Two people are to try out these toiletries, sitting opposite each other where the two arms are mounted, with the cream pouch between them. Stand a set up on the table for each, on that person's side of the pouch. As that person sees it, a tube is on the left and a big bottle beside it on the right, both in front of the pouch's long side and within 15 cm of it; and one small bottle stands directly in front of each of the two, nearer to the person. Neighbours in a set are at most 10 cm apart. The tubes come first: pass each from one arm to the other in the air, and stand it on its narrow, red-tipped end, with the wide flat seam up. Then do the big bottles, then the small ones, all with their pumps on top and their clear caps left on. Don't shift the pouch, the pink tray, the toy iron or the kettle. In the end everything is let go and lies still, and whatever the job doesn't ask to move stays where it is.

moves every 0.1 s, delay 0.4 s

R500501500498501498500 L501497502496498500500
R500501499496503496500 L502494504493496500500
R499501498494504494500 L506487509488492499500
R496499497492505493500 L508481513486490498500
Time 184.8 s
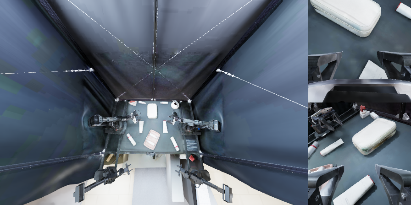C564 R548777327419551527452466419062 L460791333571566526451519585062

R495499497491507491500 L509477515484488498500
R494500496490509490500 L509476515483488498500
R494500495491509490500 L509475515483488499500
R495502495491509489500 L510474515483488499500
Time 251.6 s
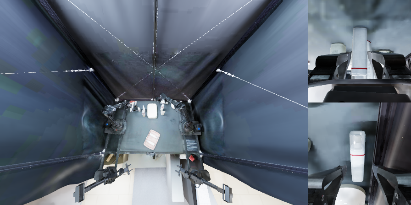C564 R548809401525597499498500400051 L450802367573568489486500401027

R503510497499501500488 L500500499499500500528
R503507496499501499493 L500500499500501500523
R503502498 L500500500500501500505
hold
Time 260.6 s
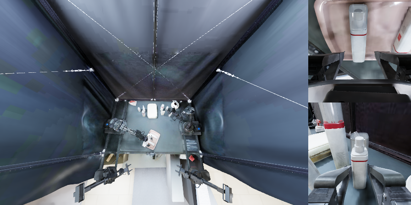C564 R554802373432526569428499430027 L498806255541589479454500411053

R499503501500499500527 L495511501501501503485
R499502501500500500522 L495511502501500502491
R500499502500500501505 L496510502
L497508501
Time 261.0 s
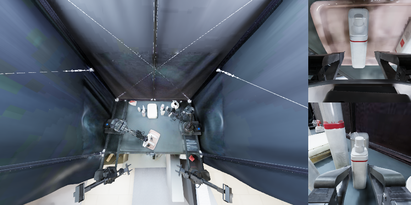C564 R553802373432525569429499430029 L498809255541589479454500411050

L498504501
L499502500
L499501500500500501461
L499501500500500501461
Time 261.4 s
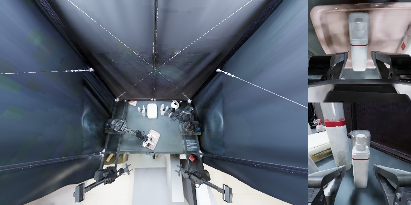C564 R553803372432526568429499429053 L498811255540589479453500412039

L500500500500500500473
L500500500500500500473
L500500500500500500473
R505498495
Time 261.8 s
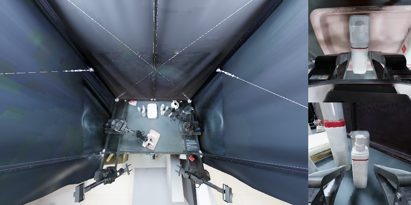C564 R553803373431526568429499429053 L497812255539590479453500412028

R509496491
R512495482500501497500 L500493501
R512494475500500495500 L500486502501501500490
R505494465499498492500 L497480512506505500490
R501495460499497490500 L496475522511509499490
R497497458498497491500 L496471530515512498490
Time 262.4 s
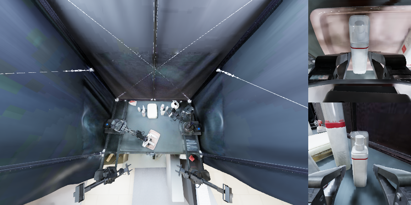C564 R555802372432525569429499430053 L497812255539590479453500412027

R496499459497497492500 L494471536517513498490
R492500461497496493500 L492474538518513499490
R489501462497496494500 L489477538518513499490
R485501464497496496500 L486479539518513500490
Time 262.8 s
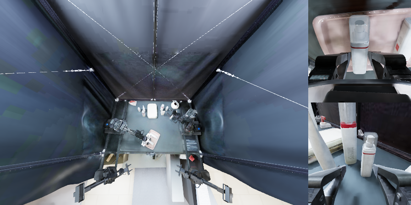C564 R556799361433531568429504429053 L494808259535592485446506416027

R480500466497496497500 L485480539518512500490
R477500469497497498500 L485482540519512501490
R475499469497497498500 L484484540519513501490
R474499468497497498500 L483485541519513502490
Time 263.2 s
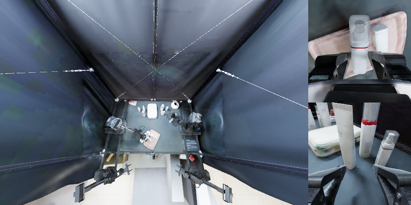C564 R552798348433537564433506426053 L490801270533595499433523430027

R473499468497496498500 L483486541519512502490
R473499468497496498500 L482488541519511503490
R474501468497497498500 L482489541520511503490
R474501466497497498500 L482490542520511504490
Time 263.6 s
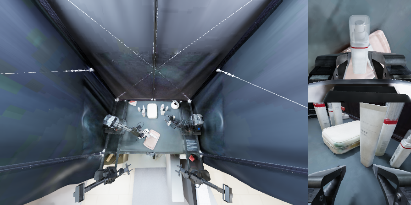C564 R545798337432541561435506424053 L484797282531594515422534448027

R474502466497496498500 L482491542520511504490
R475502465497496497500 L482493542520511504490
R476502465497496497500 L482493542520511504490
R476502463497496497500 L483494543521511505490
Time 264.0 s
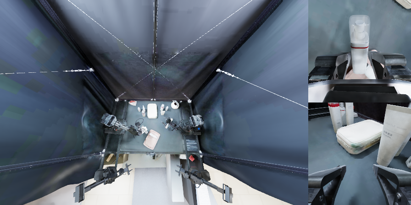C564 R536798327431544558437504422053 L477794294530590531414539468027

R476502463497496497500 L483495543521510505490
R476502462497496497500 L483496543521510506490
R476502462497495497500 L483496543521510506490
R477503461496495496500 L484497543521510506490
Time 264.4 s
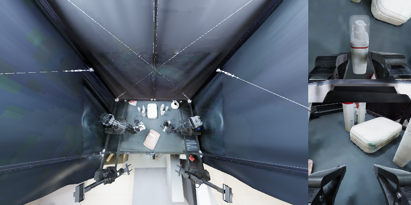C564 R528798316431548554440503420053 L470792307530583547408539490027

R478502461496495496500 L485497542522510506490
R477501460496495497500 L486498541522511506490
R478501460496494497500 L486499541522511507490
R479501460496494497500 L487501539520511507490
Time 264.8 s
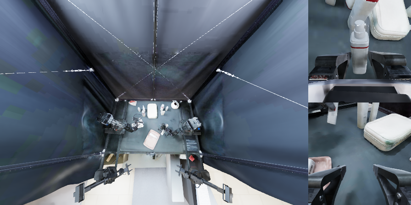C564 R521799305432553551442503419053 L464791320531573561406532510027

R479500462496494497500 L488502536519511506490
R485500471497495498500 L491503525513507505490
R487499474497496499500 L493506520511507505490
R488499475497496499500 L493508519510507505490
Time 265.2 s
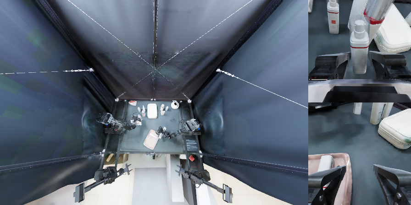C564 R514800294433558546445502416053 L459791333535559573407520529027

R488498476498495499500 L492509518509507505490
R490498478498495500500 L493510515507506505490
R491497480498495500500 L495510511505505504490
R492497482498495500500 L495509509504504504490
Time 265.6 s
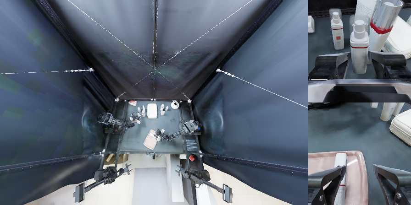C564 R509801286433562542448501415053 L456792341540549577409510541027

R492497483499496500500 L496508508504503503490
R494497486499496500500 L496506507503501503490
R495496486499496500500 L496506506502501502490
R494496485499496500500 L496508506
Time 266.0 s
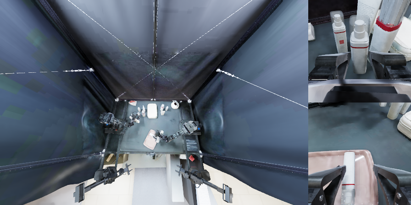C564 R506802282433563539450500414053 L454795345544545577412504548027

R493497485499496501500 L495509506502501502490
R494497486499496501500 L496506505
R496496488499497501500 L497503504
R497495490 L497501504
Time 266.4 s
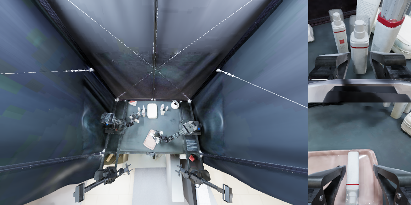C564 R505802280434565538451500413053 L454797346546545577414502550027

R497495490500497501500 L496501504
R498496491500497501500 L496501504
R497495490500497501500 L496501504
R498496493 L497501503
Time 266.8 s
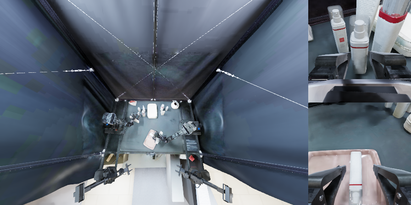C564 R504802279433565537451499413053 L454799347546545576414501551027

R499498496
R499498498
R499498499
hold
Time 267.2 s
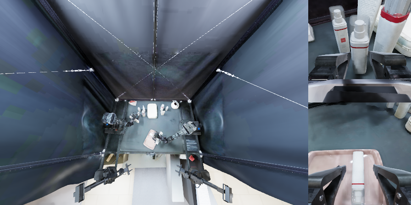C564 R504802277433565536452499412053 L453799347546544577414500551027

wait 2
R500507500 L499504499502499499490
R501515501 L498509499504499498490
R502524501 L499510498504500499490
R503530502 L501508497
R504527503 L501505497
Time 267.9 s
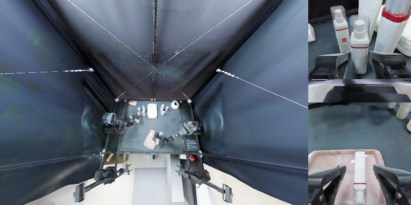C564 R504801276432564535453499412053 L453799348545544578414500550027

R505522504 L501502498
R505515504 L501501497
R505510504 L501501497
R505507504501501498484 L501501497499501501527
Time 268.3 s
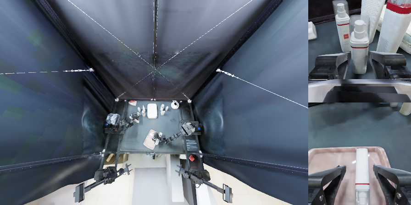C564 R502807276431564534453497412053 L452802348545540580413499549027

R506507504501501498484 L501501497499501501527
R505507504501501498491 L501500497499501500523
R505507505 L501499499500501500505
R504505504
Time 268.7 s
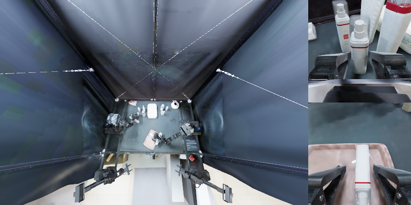C564 R502810276431564534454498411050 L452803348545540580413499549029

R503503503
R502501502
R501501501500500500462
R500500500500500500462
